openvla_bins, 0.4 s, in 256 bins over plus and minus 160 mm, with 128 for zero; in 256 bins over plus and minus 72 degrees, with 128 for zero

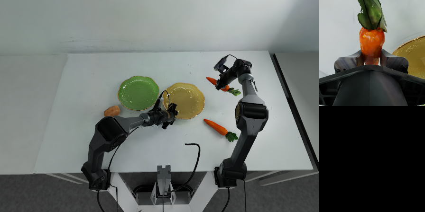R 331 -120 1048, -13 25 96, -66 70 -27, 29. L 84 56 1055, 45 4 89, -40 90 17, 30. Camera 988, -2 -48 -88

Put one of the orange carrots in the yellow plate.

128 128 128 128 128 128 0 128 128 128 128 128 128 79
